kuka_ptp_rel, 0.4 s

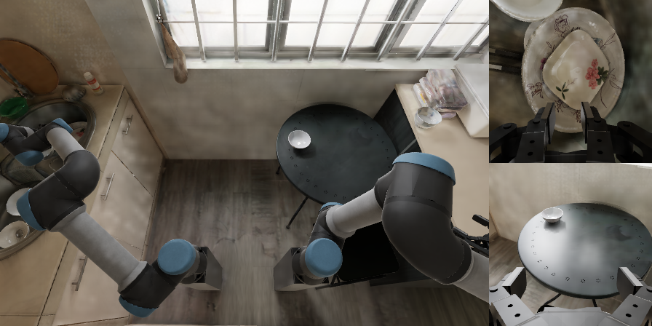R joints -297 -81 89 -42 -58 -160, 84 -670 1085, 79 39 -47, 44 -90 0, 85. L joints -130 -31 47 -128 -111 -41, 562 982 855, 50 4 -86, 86 -7 50, 25. Camera -132 14 1828, 50 1 -87, 1 -100 0

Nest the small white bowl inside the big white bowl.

R: GRIP(85.0)
L: PTP_REL {A1 -5.91, A2 -13.66, A3 21.77, A4 -8.41, A5 1.16, A6 -2.91}
L: GRIP(24.9)
